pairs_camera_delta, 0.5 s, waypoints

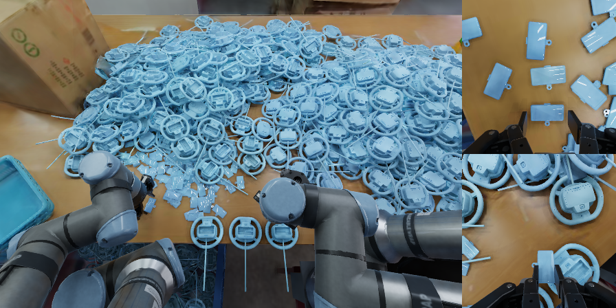R 132 173 668, 15 31 94, 76 58 -31, 23. L -280 167 745, 1 45 89, 27 -86 44, 57. Camera 762, 0 -46 -89

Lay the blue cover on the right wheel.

R: position x=-24 y=+42 z=-13 rotation rx=+14.5 ry=+47.4 rz=+27.2 grip=-23 | L: position x=+0 y=+1 z=+2 rotation rx=+0.0 ry=-0.4 rz=-0.8 grip=-1
